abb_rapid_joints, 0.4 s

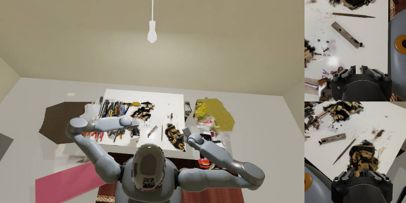R joints 43 6 -100 132 91 -41 17, 377 -210 135, 40 30 -87, 59 -81 0, 24. L joints -38 -39 102 -109 -57 31 26, 398 131 51, 4 -33 -94, -99 -12 0, 18. Camera -120 -14 1376, 56 3 -83, 8 -100 1
T_ROB_R: MoveAbsJ [43.4,6.1,-99.8,132.0,90.9,-41.4,16.9], vmax, fine, tool0;
T_ROB_R: g_MoveTo 23.9;
T_ROB_L: MoveAbsJ [-37.6,-38.8,101.8,-109.3,-57.0,31.3,26.0], vmax, fine, tool0;
T_ROB_L: g_MoveTo 18.2;

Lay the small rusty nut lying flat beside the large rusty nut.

T_ROB_R: g_MoveTo 24.4;
T_ROB_L: MoveAbsJ [-34.2,-44.5,97.1,-105.5,-79.4,37.8,7.5], vmax, fine, tool0;
T_ROB_L: g_MoveTo 17.8;
